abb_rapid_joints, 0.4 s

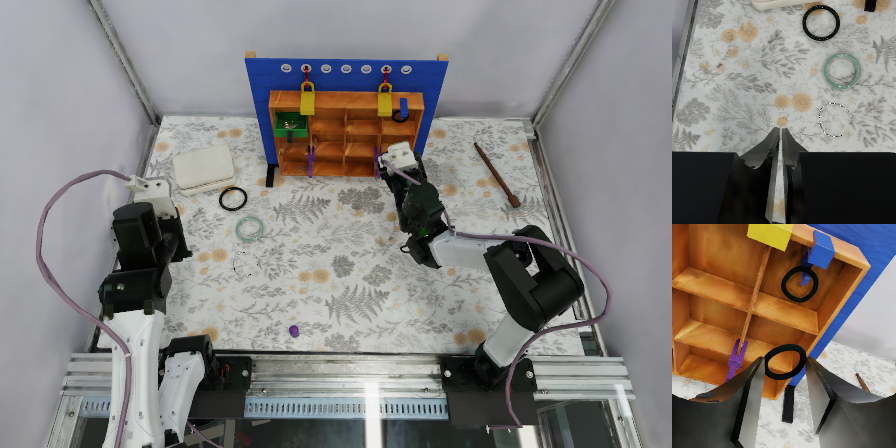R joints 33 97 43 59 26 -23, 439 -123 220, 99 12 9, 8 -94 34, 35. L joints 7 40 49 -44 0 1, 227 343 227, 81 13 -56, 15 -99 -2, 4. Camera -176 25 981, 50 0 -87, 0 -100 0
T_ROB_R: MoveAbsJ [33.1,97.3,43.1,59.1,26.1,-22.8], vmax, fine, tool0;
T_ROB_R: g_MoveTo 34.9;
T_ROB_L: MoveAbsJ [7.3,39.9,48.5,-43.5,0.2,0.5], vmax, fine, tool0;
T_ROB_L: g_MoveTo 4.0;

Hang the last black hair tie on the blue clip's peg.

T_ROB_R: MoveAbsJ [32.5,100.8,47.3,69.1,27.9,-23.5], vmax, fine, tool0;
T_ROB_R: g_MoveTo 22.0;
T_ROB_L: g_MoveTo 3.4;
